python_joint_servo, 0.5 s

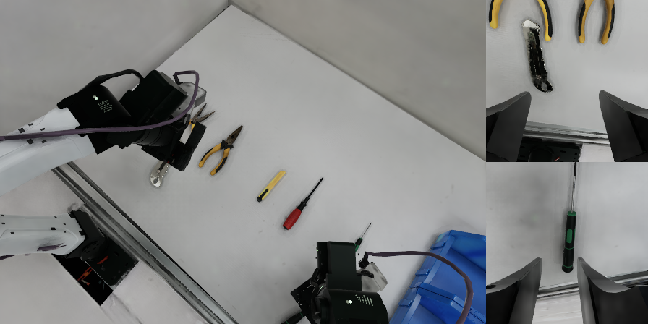R joints 35 91 60 -55 7 52, 210 -145 56, 13 -4 -99, -29 -96 0, 40. L joints -10 75 63 -55 -8 -16, 269 275 138, 40 7 -91, 15 -99 -1, 78. Camera 155 -24 759, 28 24 -93, 63 -77 -1
right.servo_j([0.619, 1.584, 1.039, -0.954, 0.114, 0.906])
right.gripper.move(0.040)
left.servo_j([-0.176, 1.308, 1.093, -0.965, -0.140, -0.276])
left.gripper.move(0.078)

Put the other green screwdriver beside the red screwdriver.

right.servo_j([0.659, 1.535, 0.943, -0.917, 0.151, 1.009])
